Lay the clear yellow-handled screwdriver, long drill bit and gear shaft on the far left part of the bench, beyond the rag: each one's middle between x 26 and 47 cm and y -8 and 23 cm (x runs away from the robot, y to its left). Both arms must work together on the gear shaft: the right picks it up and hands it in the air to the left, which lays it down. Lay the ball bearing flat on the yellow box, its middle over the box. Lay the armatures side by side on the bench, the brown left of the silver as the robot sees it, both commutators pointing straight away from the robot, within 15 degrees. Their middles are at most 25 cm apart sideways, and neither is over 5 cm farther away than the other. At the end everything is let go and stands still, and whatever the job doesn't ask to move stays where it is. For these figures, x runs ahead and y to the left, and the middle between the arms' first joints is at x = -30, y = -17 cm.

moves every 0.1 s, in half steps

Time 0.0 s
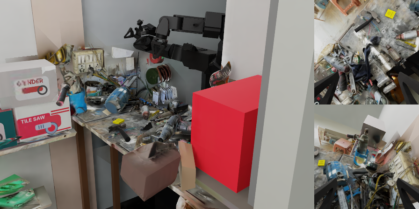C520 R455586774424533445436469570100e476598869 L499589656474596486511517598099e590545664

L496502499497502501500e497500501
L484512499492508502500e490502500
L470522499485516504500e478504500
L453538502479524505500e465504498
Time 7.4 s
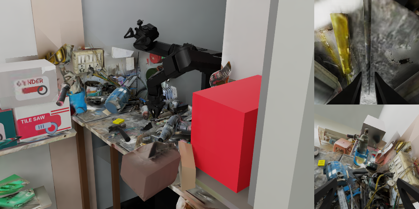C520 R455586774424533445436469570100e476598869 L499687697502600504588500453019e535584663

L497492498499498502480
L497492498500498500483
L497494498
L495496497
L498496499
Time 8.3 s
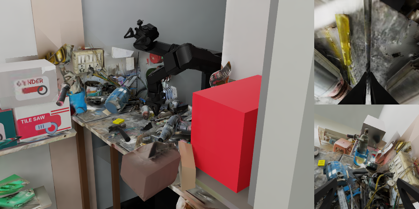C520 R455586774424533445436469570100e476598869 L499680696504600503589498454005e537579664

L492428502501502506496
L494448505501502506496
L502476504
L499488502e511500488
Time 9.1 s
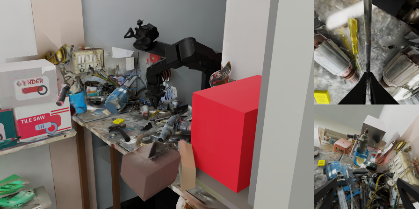C520 R455586774424533445436469570100e476598869 L498671697502600503588500452005e540572665

hold
hold
hold
hold
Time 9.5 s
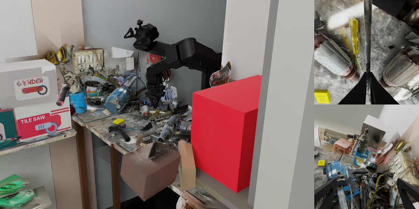C520 R455586774424533445436469570100e476598869 L498671697502600504588500453005e541573664

hold
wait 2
L497492491500496500496
L493486478499490502496
L479466449498478506496
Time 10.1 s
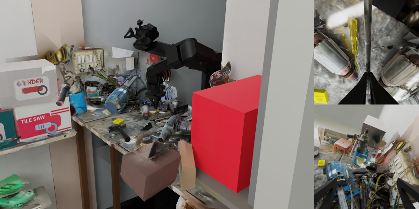C520 R455586774424533445436469570100e476598869 L498671695502600505590500456005e542572663

L467450424494470508496
L460450410493466510496
L461462415493468510496e526490486
L472476428496472507496e519500486
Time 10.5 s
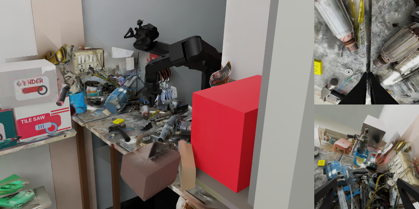C520 R455586774424533445436469570100e476598869 L492663681497600502597504475005e547570661

L469484428497472508496
L469492428497470508496
L475496427496472507496
L476500425497470505496
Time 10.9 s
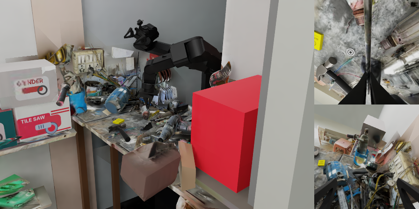C520 R455586774424533445436469570100e476598869 L487661669492600501599508493005e549571659

L473504426499468504496
L475504427498472506496
L475502427498472506496
L474502424498470506496
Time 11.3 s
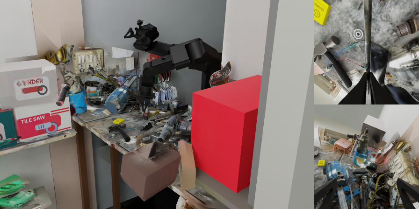C520 R455586774424533445436469570100e476598869 L482662656488599499599512511005e548573658

L476502425498472506496
L476514428498472506496
L473522429500472507496
L480526433498474506496
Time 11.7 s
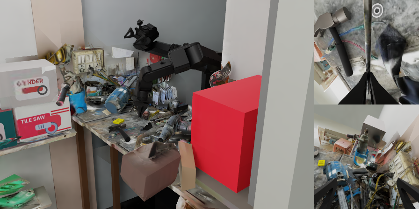C520 R455586774424533445436469570100e476598869 L477665643483599497594517529005e546579656

L480536440499476504496
L480544448499480504496
L479552445498480503496
L486536471499488502496
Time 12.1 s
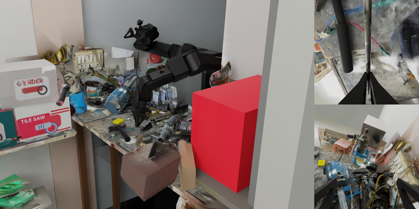C520 R455586774424533445436469570100e476598869 L475674633481598496588519543005e542587655

L485528483498492503496
L486528488499494502496e475516515
L489534488500494500496e472520517
L492532490
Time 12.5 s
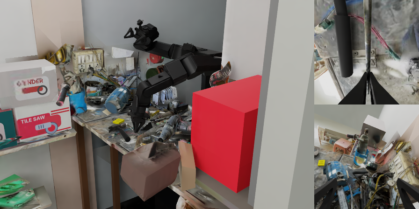C520 R455586774424533445436469570100e476598869 L473680630480598496586520547005e539591656

L491522492497498501496
L491514489
L493514496497498501496
L494514498
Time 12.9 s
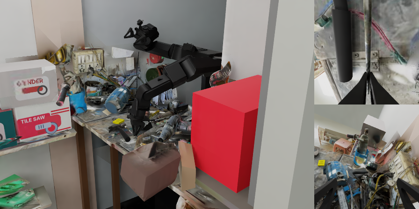C520 R455586774424533445436469570100e476598869 L472683629479598496585521549005e538594657

L497516501e483504515
L496516499e482504516
L497508501495502497496
L492500502496502499516
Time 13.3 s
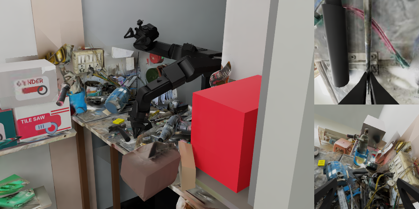C520 R455586774424533445436469570100e476598869 L473686628479598495585520549006e536595658

L494500501498502499516
L494500501498502499513
L494502501
L496502502
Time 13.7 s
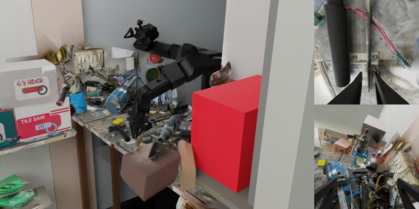C520 R455586774424533445436469570100e476598869 L472686628479598495585520549020e536595658

L498502503
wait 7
L500488500
L500474500
L503444509499504502500
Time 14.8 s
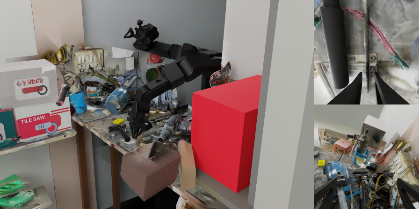C520 R455586774424533445436469570100e476598869 L473685629481598494586519548020e536594658

L504416519498506503500
L511402548502516504500
L525412563503524502500
L530442576503528499500
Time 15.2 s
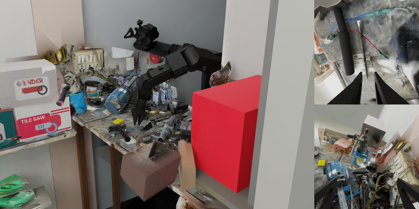C520 R455586774424533445436469570100e476598869 L475670638480598496591520537020e542581658

L526460578502526501500
L528470577502524501500
L530474573502526501505
L525478573501528503505
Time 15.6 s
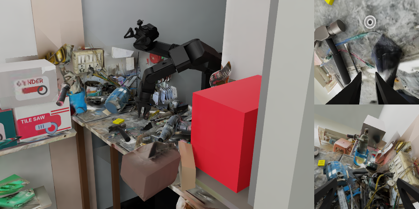C520 R455586774424533445436469570100e476598869 L480667652480598499596520521023e547574658

L525482577502526504500
L518484551503516502500
L521482548501518503500
L519482554498522506500
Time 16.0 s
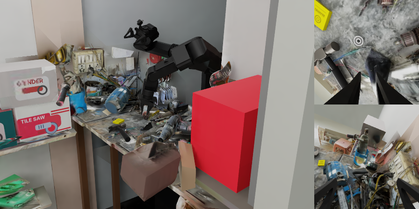C520 R455586774424533445436469570100e476598869 L484667663479598502598520508024e549571658

L526480576502526504500
L518484551501518503500
L516484547499518504500
L517482557498522506500
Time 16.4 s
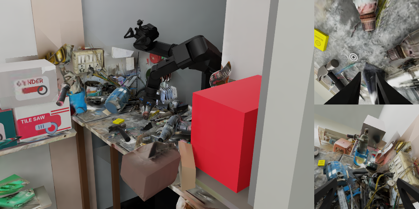C520 R455586774424533445436469570100e476598869 L487667674479598505598521496024e551569658

L525480577499526504500
L517482550501518503500
L517486550501520503506
L514488561498524506506
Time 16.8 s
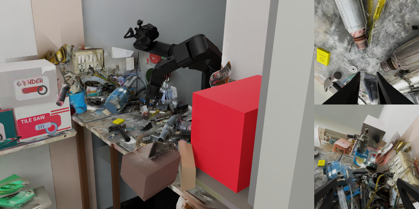C520 R455586774424533445436469570100e476598869 L491667684479597507596522484028e552568659

L523490583499528504500
L516488555498520503500
L517494550499520504500
L515498556497522508500
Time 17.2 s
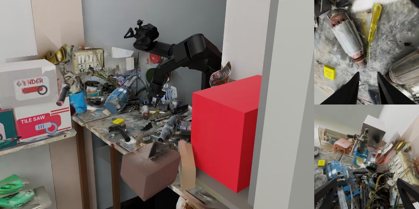C520 R455586774424533445436469570100e476598869 L494667694477597509593524471029e550568660

L524504572499524504500
L521504555501520503500
L516512540502516501500e491520492
L512518532500512500500e488526489
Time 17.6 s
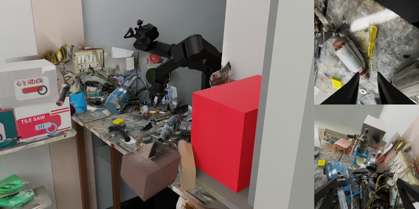C520 R455586774424533445436469570100e476598869 L496669703476597511588526461029e547569661

L512518535503510499500
L511510530502510501500
L508506524501510503500
L507506522501508503500
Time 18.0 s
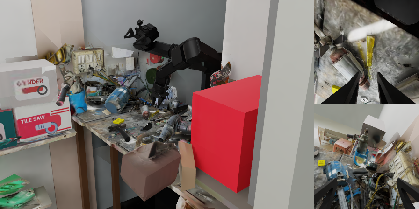C520 R455586774424533445436469570100e476598869 L498673707477597512587526457029e545572661

L506504516
L505504513
L504506512
L505510513502506501500e496520492
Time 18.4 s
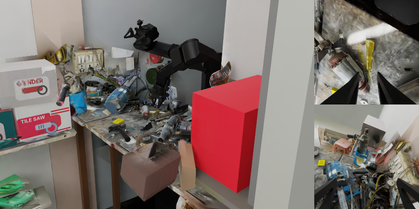C520 R455586774424533445436469570100e476598869 L498674708477596512586526456029e544574661

L505508513500506500500e496518492
L503502509
L501496506
L501494506
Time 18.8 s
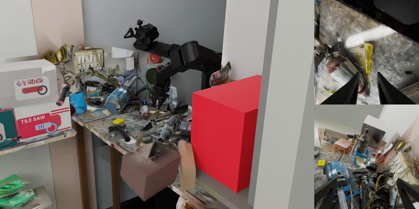C520 R455586774424533445436469570100e476598869 L499676709477597512585526455029e543576660

L501494506
L499494504
L501494506
L502496504
hold
